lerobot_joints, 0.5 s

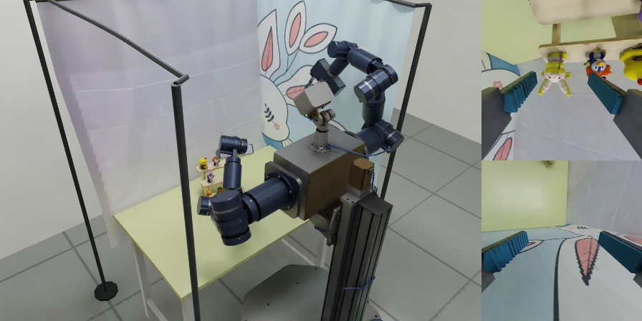R joints -73 -121 84 -113 39 -58 69, 378 -398 491, 55 1 -84, 84 1 55, 92. L joints 25 112 118 61 -6 -77 -16, 560 -41 212, 70 -31 -65, 41 91 0, 68. Camera -773 1010 1345, 63 -53 -56, -64 -77 0
{"right_j1.pos": -72.6, "right_j2.pos": -120.9, "right_j3.pos": 83.7, "right_j4.pos": -113.3, "right_j5.pos": 38.7, "right_j6.pos": -58.4, "right_j7.pos": 69.2, "right_grip.pos": 100, "left_j1.pos": 24.8, "left_j2.pos": 111.7, "left_j3.pos": 118.1, "left_j4.pos": 61.0, "left_j5.pos": -5.7, "left_j6.pos": -77.5, "left_j7.pos": -16.1, "left_grip.pos": 74}

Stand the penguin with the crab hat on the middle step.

{"right_j1.pos": -72.6, "right_j2.pos": -120.9, "right_j3.pos": 83.7, "right_j4.pos": -113.3, "right_j5.pos": 38.7, "right_j6.pos": -58.4, "right_j7.pos": 69.2, "right_grip.pos": 100, "left_j1.pos": 17.9, "left_j2.pos": 110.6, "left_j3.pos": 114.0, "left_j4.pos": 61.2, "left_j5.pos": -5.5, "left_j6.pos": -89.4, "left_j7.pos": -18.0, "left_grip.pos": 61}
